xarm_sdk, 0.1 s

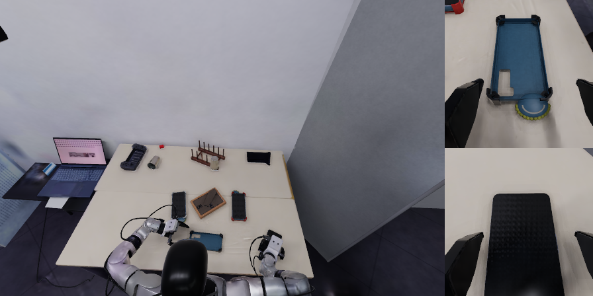R 224 -343 43, 71 -41 -58, -50 -87 1, 82. L 254 85 75, -12 -87 -48, -99 13 1, 82. Camera -101 -68 1036, 70 -3 -71, -2 -100 2
right.set_servo_cartesian([223.6, -343.5, 43.4, 179.1, -54.7, -29.1])
right.set_gripper_position(840)
left.set_servo_cartesian([253.8, 84.9, 75.0, 179.3, -61.2, -96.8])
left.set_gripper_position(841)

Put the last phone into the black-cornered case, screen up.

right.set_servo_cartesian([225.8, -340.8, 40.6, 179.9, -54.7, -29.4])
right.set_gripper_position(848)
left.set_servo_cartesian([255.9, 95.3, 79.7, 178.7, -63.2, -95.7])
left.set_gripper_position(850)
